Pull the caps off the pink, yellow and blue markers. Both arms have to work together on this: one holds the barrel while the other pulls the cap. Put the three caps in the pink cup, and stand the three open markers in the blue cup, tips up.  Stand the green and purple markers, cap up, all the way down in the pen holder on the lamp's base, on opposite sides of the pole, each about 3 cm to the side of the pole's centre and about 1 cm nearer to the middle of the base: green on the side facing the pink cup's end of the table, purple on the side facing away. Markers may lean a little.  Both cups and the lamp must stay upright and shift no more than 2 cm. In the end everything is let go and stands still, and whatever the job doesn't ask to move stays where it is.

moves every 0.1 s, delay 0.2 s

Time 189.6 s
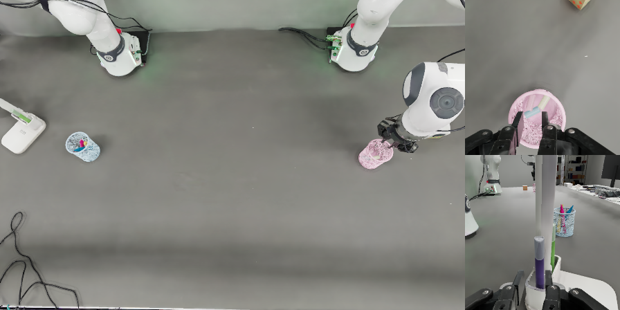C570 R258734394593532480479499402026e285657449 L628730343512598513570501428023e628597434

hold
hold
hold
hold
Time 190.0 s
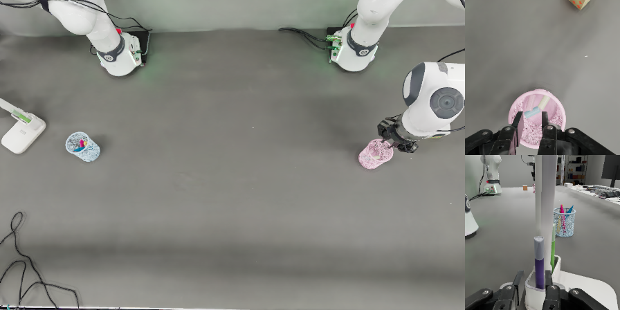C570 R258734394593532480479499402026e285658449 L628730343512598513570501428023e628597434

hold
hold
hold
hold
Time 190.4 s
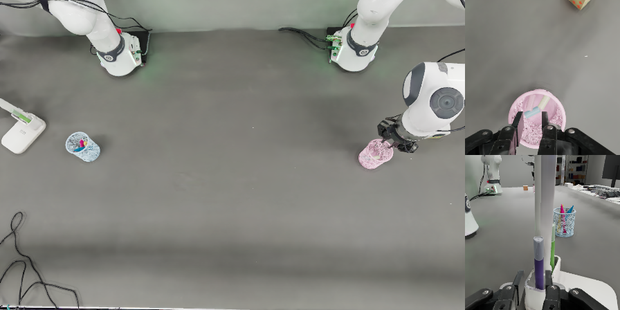C570 R258734393593532480480499402026e285658448 L628730343512598513570501428023e628597434

hold
hold
hold
hold
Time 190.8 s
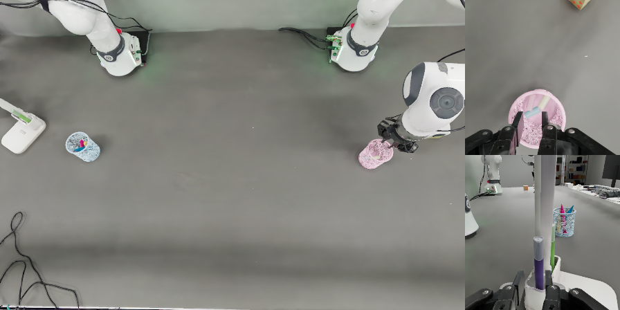C570 R258734393593532480480499402026e285658448 L628730343512598513570501428023e628597434

done
